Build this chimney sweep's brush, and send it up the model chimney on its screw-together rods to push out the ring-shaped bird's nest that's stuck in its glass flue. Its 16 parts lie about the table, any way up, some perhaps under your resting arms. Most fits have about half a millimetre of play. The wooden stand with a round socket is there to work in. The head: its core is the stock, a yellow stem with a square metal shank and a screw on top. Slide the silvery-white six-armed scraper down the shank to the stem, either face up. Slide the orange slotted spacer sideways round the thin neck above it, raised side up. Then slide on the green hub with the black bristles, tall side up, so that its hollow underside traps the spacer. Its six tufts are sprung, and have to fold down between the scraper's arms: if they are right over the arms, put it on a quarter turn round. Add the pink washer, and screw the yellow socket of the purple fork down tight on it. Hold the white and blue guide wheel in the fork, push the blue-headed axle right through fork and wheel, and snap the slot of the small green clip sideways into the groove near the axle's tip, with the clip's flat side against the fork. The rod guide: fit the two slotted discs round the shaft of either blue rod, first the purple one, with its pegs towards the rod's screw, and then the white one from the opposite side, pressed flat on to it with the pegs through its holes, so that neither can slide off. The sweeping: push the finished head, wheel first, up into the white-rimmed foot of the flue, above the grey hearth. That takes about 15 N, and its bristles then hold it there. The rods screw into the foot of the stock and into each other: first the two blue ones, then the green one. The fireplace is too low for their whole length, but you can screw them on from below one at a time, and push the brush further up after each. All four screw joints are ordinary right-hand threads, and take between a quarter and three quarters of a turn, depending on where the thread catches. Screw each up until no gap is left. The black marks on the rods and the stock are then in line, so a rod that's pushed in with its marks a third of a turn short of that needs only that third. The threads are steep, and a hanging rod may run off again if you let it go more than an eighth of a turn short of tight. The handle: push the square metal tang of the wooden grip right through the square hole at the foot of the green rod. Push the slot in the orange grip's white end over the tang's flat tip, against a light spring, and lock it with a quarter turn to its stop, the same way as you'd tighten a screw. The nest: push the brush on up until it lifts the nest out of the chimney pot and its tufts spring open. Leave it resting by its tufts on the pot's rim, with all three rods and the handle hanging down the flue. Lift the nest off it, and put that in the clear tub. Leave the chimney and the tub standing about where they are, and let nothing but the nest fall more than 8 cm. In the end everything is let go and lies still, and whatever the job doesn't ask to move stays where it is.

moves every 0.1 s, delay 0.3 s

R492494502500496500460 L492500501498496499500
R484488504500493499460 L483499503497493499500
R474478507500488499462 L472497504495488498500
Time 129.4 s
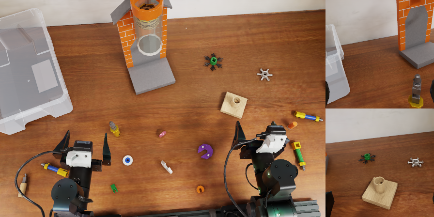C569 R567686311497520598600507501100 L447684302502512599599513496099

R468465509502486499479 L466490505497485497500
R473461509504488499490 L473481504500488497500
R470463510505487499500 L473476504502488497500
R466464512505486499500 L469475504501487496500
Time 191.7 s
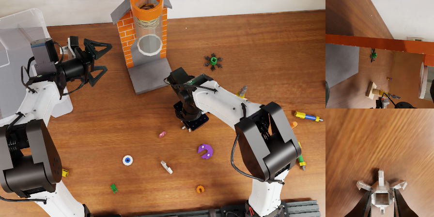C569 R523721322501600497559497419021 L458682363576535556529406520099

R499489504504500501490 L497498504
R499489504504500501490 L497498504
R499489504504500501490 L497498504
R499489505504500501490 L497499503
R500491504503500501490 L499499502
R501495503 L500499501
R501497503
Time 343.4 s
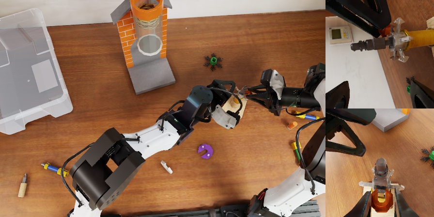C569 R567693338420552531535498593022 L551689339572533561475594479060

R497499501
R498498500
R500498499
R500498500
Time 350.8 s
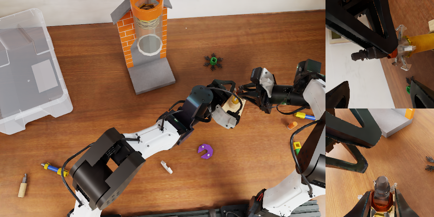C569 R560693339420552530534498594028 L551689340572533561475594478060

R503500501
R503500501
R503500501
R503500501
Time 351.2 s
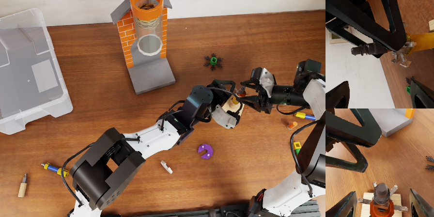C569 R560694339420552530534498594052 L551689340572533561475594478060

R503500501
R502500501
R502500502
R501499502
R501499502
R501499502
R501499502
R501499502
R501499502
R501499502
R501499502
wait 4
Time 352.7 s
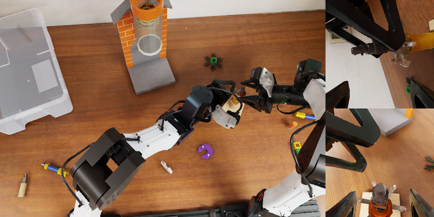C569 R561693340420552530534497594052 L551689340572533561475594478060

R504498498499501499500
R508494496498501498500
R514495495496503491500
R518497496495505484500
R515498497497505485500
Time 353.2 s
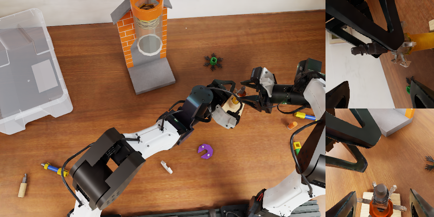C569 R561693339420553529534499594052 L551689340572533561475594478060

R515495496496506485500
R514494496495506485500
R513495496495506485500
R510494497497505488500
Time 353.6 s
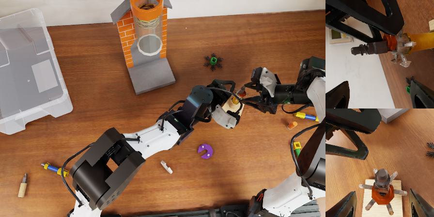C569 R564694338428563528535500594052 L551689340572533561475594478060

R509495496496505489500
R508494496496505489500
R509493496496505487500
R508492497497505489500
